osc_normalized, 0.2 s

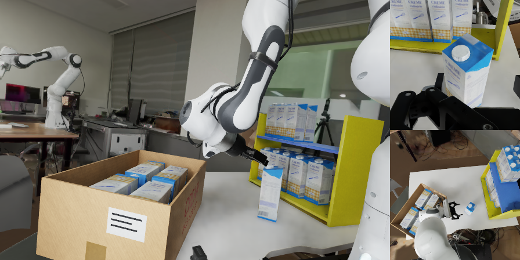R 460 -56 228, 23 -89 -40, -97 -24 -3, 87. Camera -176 382 359, 96 -29 -7, -28 -95 12

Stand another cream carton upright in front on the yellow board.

[0.101, 0.005, -0.002, 0.002, 0.002, -0.229, -1.00]
